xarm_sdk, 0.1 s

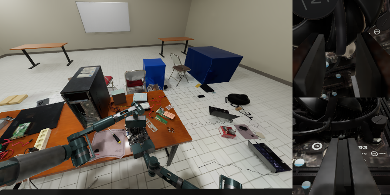R 522 61 32, 88 32 -35, 34 -94 -1, 0. L 567 82 70, -2 2 -100, 5 -100 -2, 18. Base. Camera 104 0 790, 78 0 -63, 0 -100 -1
right.set_servo_cartesian([522.0, 60.9, 32.1, -178.7, -69.6, 18.5])
right.set_gripper_position(0)
left.set_servo_cartesian([566.7, 81.6, 70.0, -178.8, 1.1, 2.7])
left.set_gripper_position(188)
base.move(0.0, 0.0, 0.0)

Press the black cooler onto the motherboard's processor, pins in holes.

right.set_servo_cartesian([521.1, 60.4, 37.9, -178.7, -69.6, 18.5])
left.set_servo_cartesian([566.1, 82.1, 75.5, -178.7, 1.1, 2.6])
left.set_gripper_position(168)
